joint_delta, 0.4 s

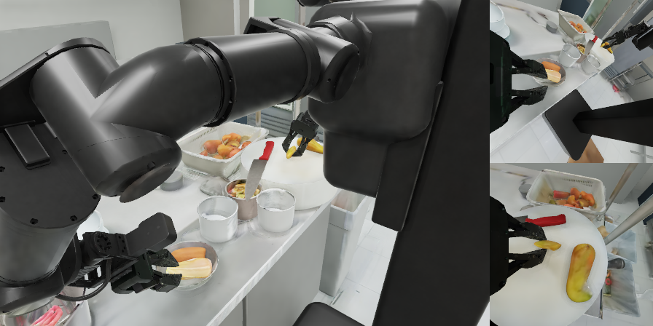R joints 27 -53 20 -141 -109 -37 -69, 304 -282 129, 42 -6 -91, -88 -25 -39, 21. L joints -17 95 -64 -86 -13 -60 -11, 203 360 145, 4 -69 -72, -80 41 -44, 20. Camera -227 663 685, 54 -69 -48, -79 -61 -1

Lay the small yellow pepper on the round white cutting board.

R498502505502504501496519 L500500500500500500500501
